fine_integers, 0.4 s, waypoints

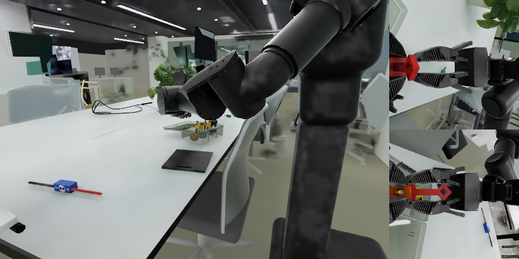R 447 -97 136, -16 89 -42, 97 6 -24, 14. L 442 -61 122, 0 -97 -25, -97 -6 25, 24. Camera 89 833 297, 38 -89 -28, -92 -39 -1
44679,-9746,13562,-15339,-13995,-7090,1381,44153,-6105,12209,15257,-11799,9040,2380

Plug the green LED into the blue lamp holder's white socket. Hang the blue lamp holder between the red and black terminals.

44808,-10005,13655,-15347,-13997,-7100,2881,44141,-6117,12220,15253,-11801,9040,1218
